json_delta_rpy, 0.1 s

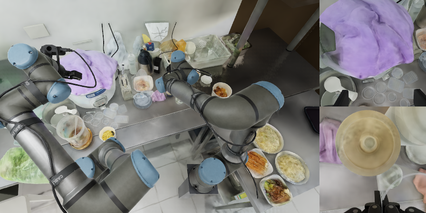R 531 -170 127, 1 -8 -100, 26 -96 8, 4. L 371 373 433, 49 2 -87, 2 -100 -2, 88. Camera -176 -35 1070, 53 -2 -85, 0 -100 2

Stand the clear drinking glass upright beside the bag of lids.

{"right": {"position": {"x": -3.1, "y": 1.6, "z": 6.0}, "grip": 0.00}}
